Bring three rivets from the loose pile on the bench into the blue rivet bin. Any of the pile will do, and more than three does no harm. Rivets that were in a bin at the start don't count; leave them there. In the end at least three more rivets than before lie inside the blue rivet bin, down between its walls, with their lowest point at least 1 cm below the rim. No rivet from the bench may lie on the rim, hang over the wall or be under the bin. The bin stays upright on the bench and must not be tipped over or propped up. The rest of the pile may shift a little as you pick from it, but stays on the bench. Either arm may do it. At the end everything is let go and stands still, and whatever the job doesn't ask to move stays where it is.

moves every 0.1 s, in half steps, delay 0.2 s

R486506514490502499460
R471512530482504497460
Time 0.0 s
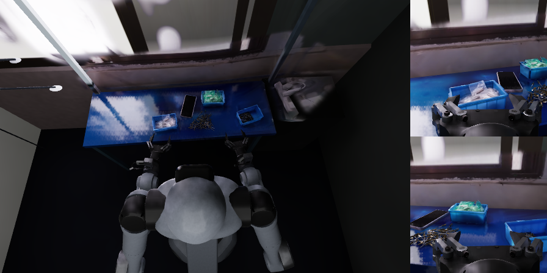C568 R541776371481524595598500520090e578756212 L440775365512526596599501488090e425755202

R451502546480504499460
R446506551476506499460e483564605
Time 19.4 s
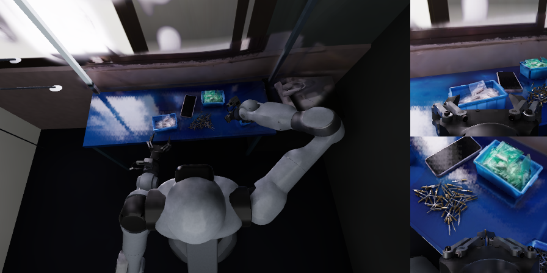C568 R532785394471590533575500566003e603659322 L440775365512526596599501488090e425755202

R577498529500516500499
R552496521500512500499
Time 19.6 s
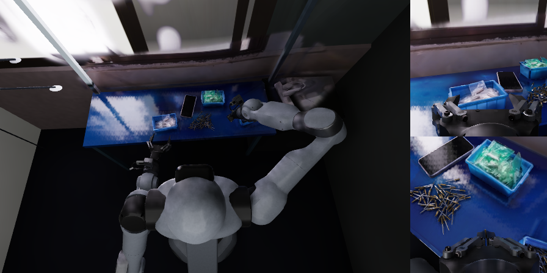C568 R537785396472590534577500563003e604658321 L440775365512526596599501488090e425755202

R552496521502510498499
R561498523500512500499e508494487
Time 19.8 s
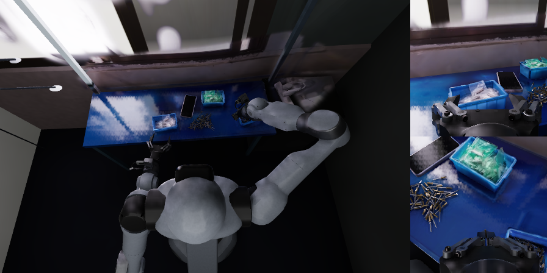C568 R544785399474590535580500560003e606659319 L440775365512526596599501488090e425755202

R577498527500516500499e510496485
R557496522502512498499
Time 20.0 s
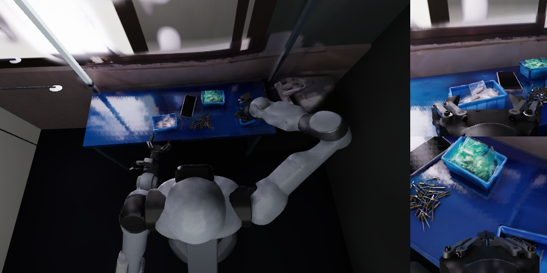C568 R548785400475590536582500557003e607659318 L440775365512526596599501488090e425755202

R552504521502510500499
R559510523500512500499
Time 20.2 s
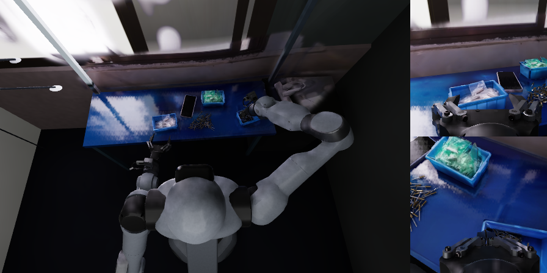C568 R555785402477590537585500553003e608659316 L440775365512526596599501488090e425755202

R573516526500516500499
R552514515500510500499
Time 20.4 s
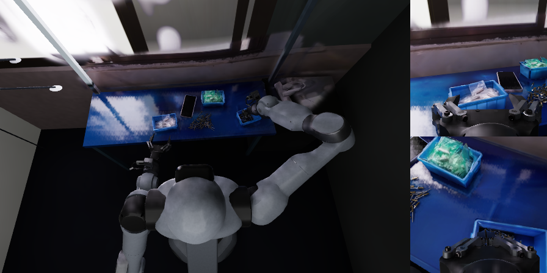C568 R560785404478590538587500550003e609659316 L440775365512526596599501488090e425755202

R537522511500508500499
R529526510500508500499e492508513
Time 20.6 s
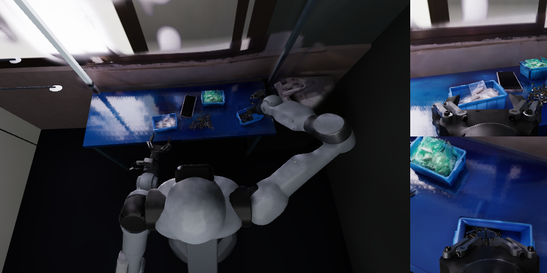C568 R566787406480590539589500546003e610661315 L440775365512526596599501488090e425755202

R527528508500508500499e492508513
R521522507500506498499
